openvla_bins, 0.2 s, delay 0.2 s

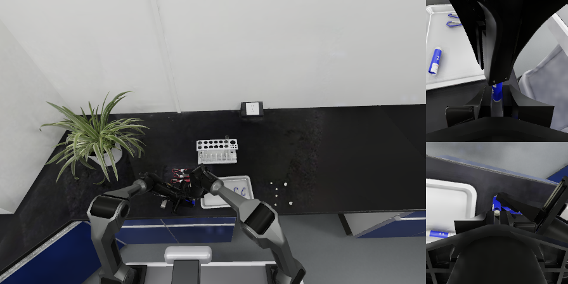R -86 252 866, -18 59 79, -96 8 -28, 7. L -102 287 903, 76 52 38, -17 73 -66, 12. Camera 921, -3 -63 -77

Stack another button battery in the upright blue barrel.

128 127 128 128 128 128 10 128 128 128 128 128 128 0
